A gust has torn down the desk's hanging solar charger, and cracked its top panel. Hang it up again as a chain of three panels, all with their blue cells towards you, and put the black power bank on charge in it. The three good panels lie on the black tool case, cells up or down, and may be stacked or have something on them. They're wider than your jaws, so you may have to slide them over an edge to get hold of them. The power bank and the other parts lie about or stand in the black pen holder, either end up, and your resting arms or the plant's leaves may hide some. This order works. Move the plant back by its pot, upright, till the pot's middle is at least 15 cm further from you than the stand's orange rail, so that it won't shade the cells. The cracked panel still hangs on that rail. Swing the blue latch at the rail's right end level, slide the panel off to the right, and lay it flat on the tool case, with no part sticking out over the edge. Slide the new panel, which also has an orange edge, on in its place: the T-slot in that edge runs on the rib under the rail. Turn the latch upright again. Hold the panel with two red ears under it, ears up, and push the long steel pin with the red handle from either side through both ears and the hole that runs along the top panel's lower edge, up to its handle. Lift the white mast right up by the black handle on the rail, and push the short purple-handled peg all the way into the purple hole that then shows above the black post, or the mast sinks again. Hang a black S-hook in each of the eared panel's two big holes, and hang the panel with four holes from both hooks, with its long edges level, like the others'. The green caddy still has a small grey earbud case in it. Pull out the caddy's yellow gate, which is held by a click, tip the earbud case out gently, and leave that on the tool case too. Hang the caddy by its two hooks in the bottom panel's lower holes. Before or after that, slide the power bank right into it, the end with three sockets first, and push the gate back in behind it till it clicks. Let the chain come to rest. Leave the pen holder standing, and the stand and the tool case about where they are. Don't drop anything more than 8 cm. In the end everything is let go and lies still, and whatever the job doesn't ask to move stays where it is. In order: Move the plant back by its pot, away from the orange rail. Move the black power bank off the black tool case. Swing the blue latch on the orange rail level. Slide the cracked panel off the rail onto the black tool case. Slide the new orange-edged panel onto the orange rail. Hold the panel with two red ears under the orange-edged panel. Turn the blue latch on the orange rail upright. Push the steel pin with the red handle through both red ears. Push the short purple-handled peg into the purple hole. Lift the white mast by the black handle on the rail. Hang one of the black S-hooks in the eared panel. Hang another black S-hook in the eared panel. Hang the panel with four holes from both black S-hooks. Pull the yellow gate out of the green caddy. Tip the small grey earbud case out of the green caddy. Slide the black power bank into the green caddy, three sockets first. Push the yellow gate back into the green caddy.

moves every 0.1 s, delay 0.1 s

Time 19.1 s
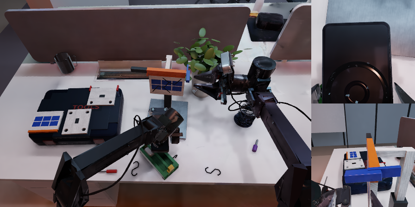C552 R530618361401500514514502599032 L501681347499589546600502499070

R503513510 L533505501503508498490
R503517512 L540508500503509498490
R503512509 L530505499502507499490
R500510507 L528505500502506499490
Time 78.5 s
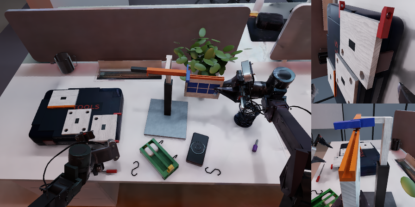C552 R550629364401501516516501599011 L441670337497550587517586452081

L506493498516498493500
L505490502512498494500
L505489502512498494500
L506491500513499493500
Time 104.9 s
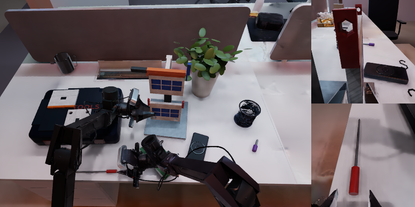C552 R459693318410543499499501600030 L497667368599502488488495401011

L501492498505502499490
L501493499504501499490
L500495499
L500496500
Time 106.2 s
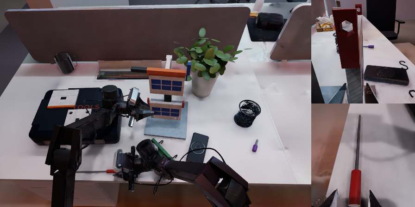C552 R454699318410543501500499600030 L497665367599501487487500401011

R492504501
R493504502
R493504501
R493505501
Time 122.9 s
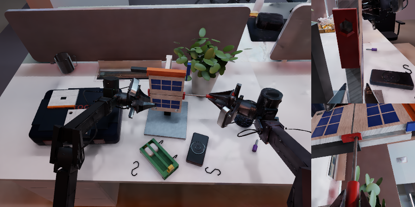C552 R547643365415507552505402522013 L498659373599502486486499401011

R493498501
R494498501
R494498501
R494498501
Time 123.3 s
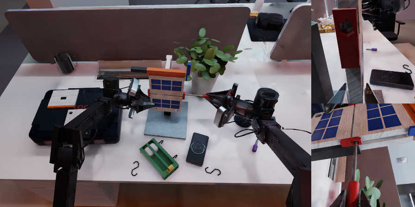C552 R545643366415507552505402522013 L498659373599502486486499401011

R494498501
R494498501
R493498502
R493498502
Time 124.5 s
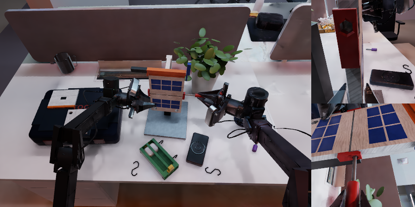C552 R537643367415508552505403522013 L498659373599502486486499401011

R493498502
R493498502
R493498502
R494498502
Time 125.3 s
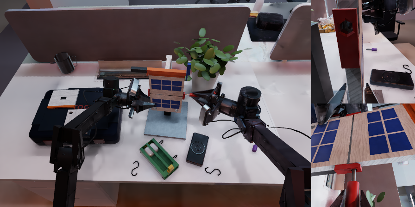C552 R532643367415508552505403522013 L498659373599502486486499401011

R493498502
R493498502
R493498501
R493498501
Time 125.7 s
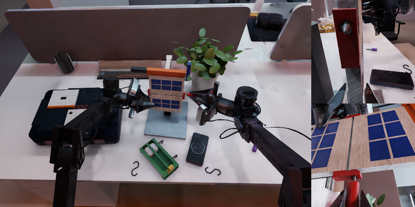C552 R530643368415508552504402522013 L498659373599502486486499401011

R493498501
R496498501
R498498501
R498498501
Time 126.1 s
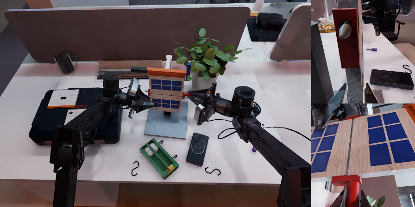C552 R528643368415508553504402522013 L497659373599502486486499401011

R498498500
R498498500
R499498500
R499498500
R499498500
R499498500
R499499500500500500522 L500500500500500500528
R499499500500500500522 L500500500500500500528
R499499500500500500517 L500501501500499500521
R503501501 L498503503
R503501501 L498503503
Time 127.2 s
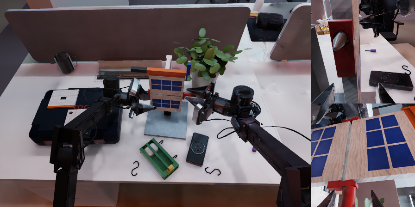C552 R527642368415508552504402521034 L498658372599501485485500401038

R502501500 L498503503
L499502502
L499502501
hold
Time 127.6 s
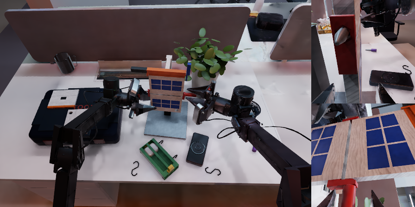C552 R527642368415508552504402521034 L498659373599502485485499401038

R513501492 L492500502500496501500
R526500485 L485500503500492501500
R532497482500500500500 L481499504501489500500
R526500484495503502500 L481496505503488500500
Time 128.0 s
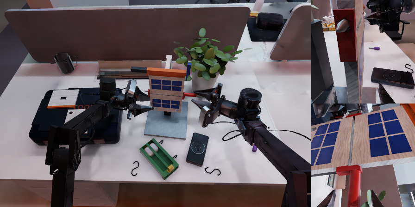C552 R534643365416508554505403523034 L494659373600503492492498400038

R520507486490507503500 L482493504505487500500
R516512490486510505500 L486490501508488501500
R515513493485512506500 L491489499512489502500
R516513495484514507500 L493488498513490503500
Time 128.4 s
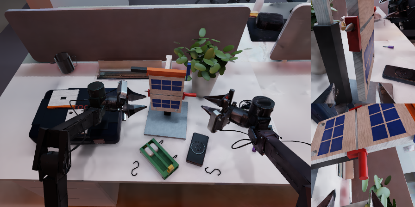C552 R542645360421511560512407534034 L487657374600504508508505400038

R515512494484514507500 L494489498514491503500
R516513494485514507500 L493489498514491504500
R516514494485514508500 L493489499515490504500
R516514494485515508500 L493489499514490504500
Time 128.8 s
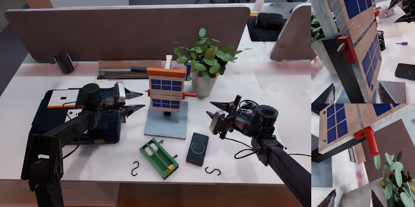C552 R548651356433518572530418548034 L485651372597505522520524405038

R516513494485515508500 L493489499514490505500
R517514494486515508500 L492489498514491505500
R517515494486515509500 L492489498514491506500
R517515493486515509500 L492491498513491506500
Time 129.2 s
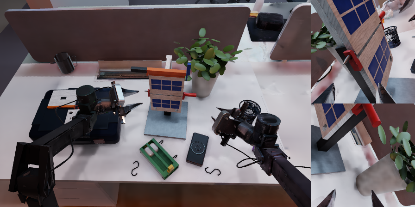C552 R553655354444524579546429554034 L482646370594505532528539412038

R517514493487516509500 L493490498513491506500
R517515493488516509500 L493491498513491507500
R517515493488516509500 L492490498513490507500
R517515493488516509500 L492490498512491507500
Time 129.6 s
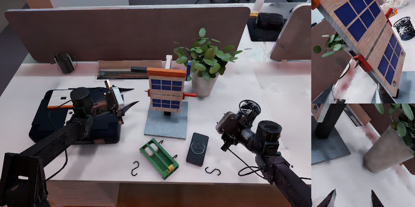C552 R559660351458532585564444553034 L479641369590505544534556424038

R518515493489517509500 L493490498512491508500
R518516492489517510500 L493491498511491508500
R518516492490518510500 L493492497511491508500
R518515492491518509500 L493492498511491509500
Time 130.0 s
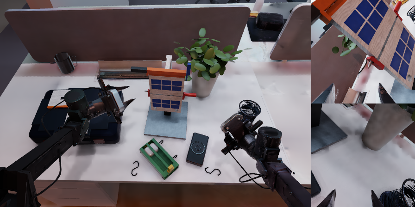C552 R566666348472540588580459544034 L476636367583504555537570439038

R518515492491518509500 L493491498511491509500
R518516492491518509500 L494491497511492509500
R518517492492518509500 L494491497510492510500
R518517491493519509500 L495491499510491510500
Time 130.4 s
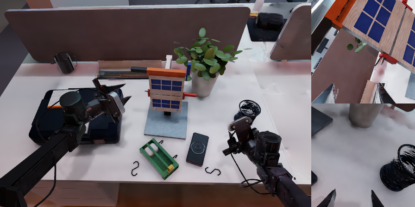C552 R573672344488547587593473527034 L474631365577503564535582454038

R518516491494519508500 L496491500510491510500
R519515491494520508500 L498492502509491511500
R519516491495520508500 L500491502509491511500
R519516491496520508500 L503490504509491511500
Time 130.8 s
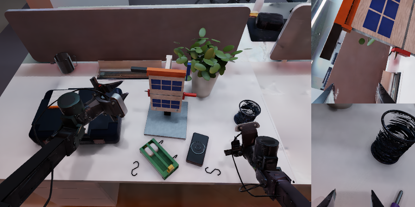C552 R580678341504554584599485505034 L473626365569503572528591469038

R519517491496520507500 L505487506510491511500
R520517491497521506500 L507487507510491511500
R520519490497521506500 L508487508510491511500
R519517491498520505500 L509488508509492510500
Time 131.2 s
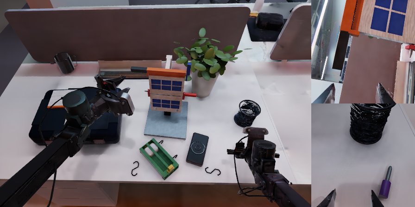C552 R587683337521558579598493479034 L475621366561502580518597484038

R516513493499517504500 L508490509507492509500
R513510494500514503500 L507494508505493508500
R508506496501509502500 L504499506503496505500
R506505497501507501500 L503500505502497504500
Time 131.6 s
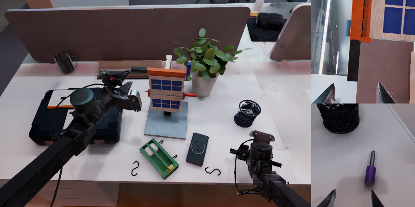C552 R592688334533561572592497460034 L478617368554499584510599495038

R506505498501507501500 L504499506502497504500
R507506498500507501500 L505497505502497504500
R507505498500507500500 L505498505502497504500
R507505497501507500500 L505499505502497504500
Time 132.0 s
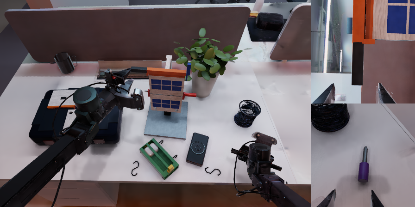C552 R594690333538561569588499453034 L480615368551499586506600498038

R507505497501507500500 L505499505502497504500
R505504498501505500500 L504500505501497503500
R503502500501503500500 L502501504
L501502503
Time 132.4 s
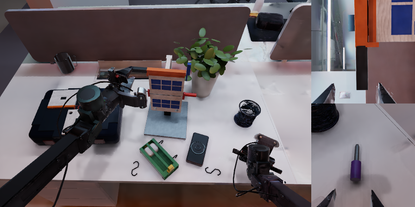C552 R596692332542561567585500447034 L481614369548498587502600501038

L502502502
L501502502
L502502503
L501502502
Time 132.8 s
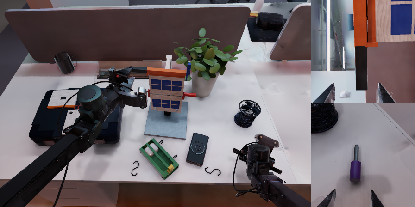C552 R596692332542561567584501446034 L481614370548499588502600501038

hold
hold
hold
R503510506 L504501506
R505517510499501500500 L507501510
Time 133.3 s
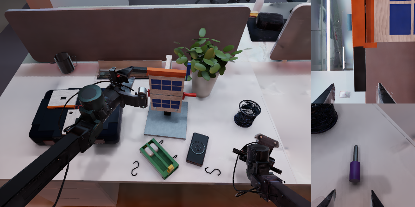C552 R596692332543561567584501446034 L481615370548499588501600500038

R505518511 L507501510
R503508509 L503498506
R503504510 L502497505501501500500
R503504511 L503498505
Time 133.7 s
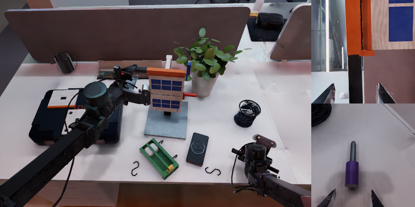C552 R598699335544562565583499444034 L484615373548499588501600500038

R503506510 L503499506
R502504509 L502499505
R502503508 L502498504
R502503508 L502499504
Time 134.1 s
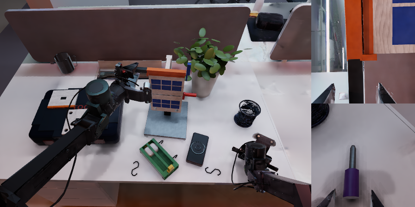C552 R600701337544562565583499444034 L485615375548499588501600500038

R502504507 L502499504
R501504507 L502499503
R500503505 L501499502
R499503501
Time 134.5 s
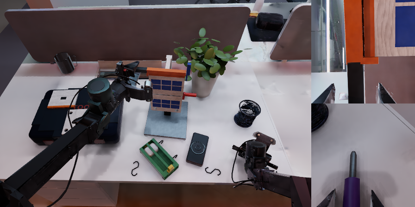C552 R601702340544560566583500444034 L485615377548499588501600501038

R499503499
R499503499
R499503499
R499503499
R499503499
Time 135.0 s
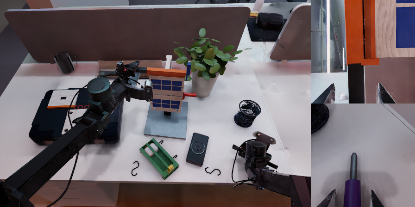C552 R601702340544560567583500444034 L486615377549499587501600501038

R499503499
R499503499
R499502499
R499502498
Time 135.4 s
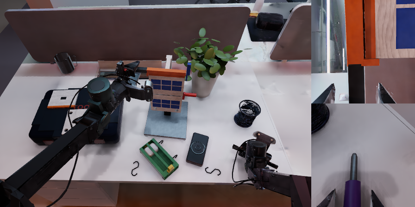C552 R601702340544560567583500445034 L486615377549499587501600501038

R499502498
R499502498
R499502498
R499502499
R499502499
R499502498499500500466 L500500500500500500462
R499502499500500500466 L500500500500500500462
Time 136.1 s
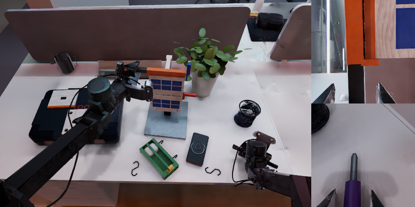C552 R601702340544560567583500445027 L486615377549499587501600501031

R499502499500500500481 L500500500500500500477
R500502499500500500486 L500500500500500500486
R500502499499500500486 L500500500500500500486
R500502499499500500486 L501500500500500500486
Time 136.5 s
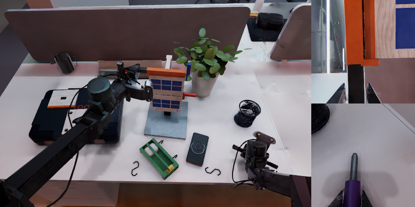C552 R601702340544560567583500445015 L486615377549499587501600501015

R500502499
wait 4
R500502499
hold
hold
R495488496500500501490 L499494500
R490474493502499501490 L499488500
R489465494504499501490 L500484500
R482462504510499504490 L500479499
R473467509513499507490 L499476499503500499490
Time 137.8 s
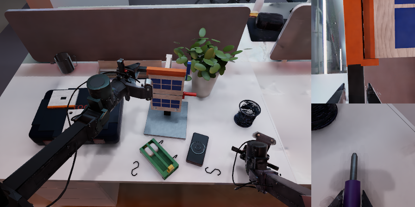C552 R596697336540563567585502447015 L486614377549502587499600498015

R469469511515498508490 L500474499504500498490
R469469511516499509490 L500473499504500498490
R469468511516499510490 L500472499504499498490
R470467512516499510490 L500472498504499498490
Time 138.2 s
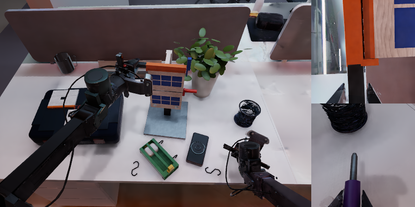C552 R584690338530559575586516453015 L486609377549503587499600497015

R470466512516499511490 L500472498504500498490
R469466512515498512490 L501472498504500498490
R470465512515498512490 L500473498504500498490
R469464513515498513490 L500473498505500498490
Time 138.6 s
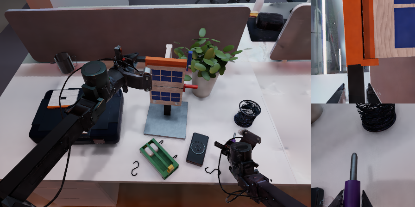C552 R571684339519554582585532459015 L486603377549504587499600497015

R467462513515499514490 L500472498505499498490
R468463513514499514490 L500472498505499498490
R468463512514499515490 L500471498505500498490
R468462512514499516490 L501471498505500498490
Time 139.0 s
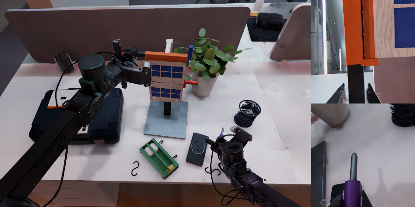C552 R559678341507549587581548467015 L486598377549504587499600497015

R469463511513498515490 L500472498504500498490
R469463511512498516490 L500472498505500498490
R467463511511498516490 L500472498505500498490
R468464511511499516490 L500473498505500498490
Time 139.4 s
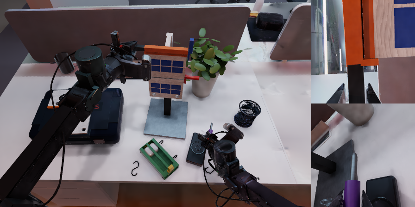C552 R547671343496542591573563474015 L485593377549504587499600496015

R468463510511499517490 L500472498505499498490
R467463509511499518490 L500471498505499498490
R469462509510499517490 L500472498505500498490
R469462509510499517490 L501472497505500498490
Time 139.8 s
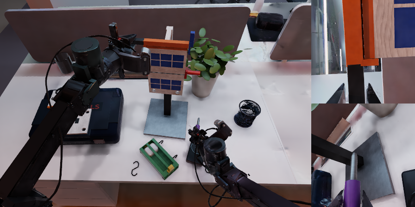C552 R534665345485535592562576481016 L485587377549504587498600496015

R468462509509499518490 L501472498505500498490
R470463509509499518490 L500473498505499497490
R470462508508499518490 L500474498505499497490
R469461508508498518490 L501475498505500497490
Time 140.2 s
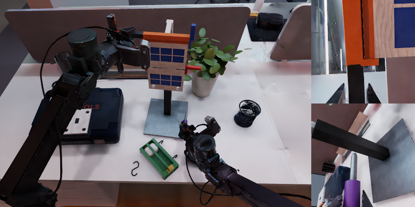C552 R522659347476529593549586486016 L485582377549504587498600496015

R471462507508498518490 L501477497505500498490
R482468506507500514490 L501480498505500497490
R486471505506500512490 L500481498505499497490
R486471505506500511490 L500481498505499497490
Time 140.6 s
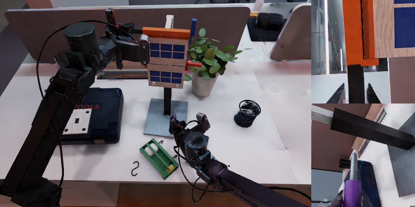C552 R513654349469523592537592489016 L485578377549504587498600497015

R486470505507500511490 L501482498505500497490
R488471504507501511490 L501482497505500498490
R491472504506501510490 L501482498505500497490
R493473504506501509490 L501484498505499497490
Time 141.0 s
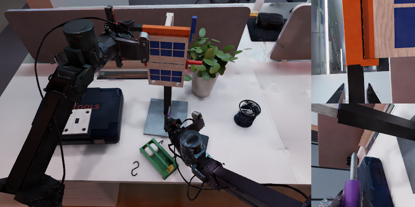C552 R508651350466520592530595491016 L485577377549504587498600497015

R494474505506501508490 L500484498505499497490
R493475504506501508490 L501484498505500497490
R493475503506501508490 L501484498504500497490
R495475503506501508490 L500484498505500498490
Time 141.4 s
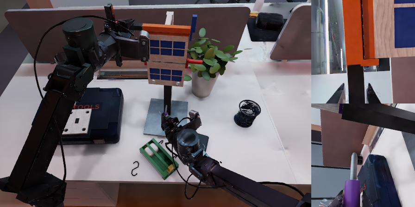C552 R505650350464519591526596491016 L485576377549504587498600497015

R498476503506502506490 L500486498504500498490
R500477503506502505490 L501487498505500497490
R501478503506502505490 L501488498504500497490
R502479504506502505490 L501487498505500497490
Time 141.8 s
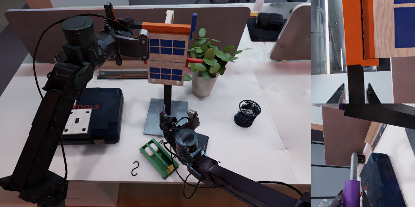C552 R504649350463518591524597491016 L485575377549504587498600497015

R502478504506502505490 L500487498505500498490
R502482503505502504490 L500488498504500498490
R502489502503502502490 L501489498504500498490
R502494501 L501491498503500498490
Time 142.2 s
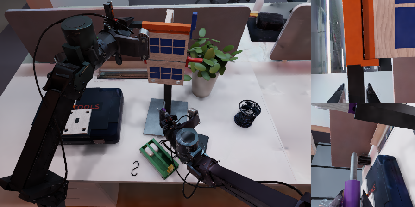C552 R504645351464513592521598495016 L485574377549502587499600498015

R501496500 L501492498503500498490
R500497500 L501495498
L501496498
L501497498
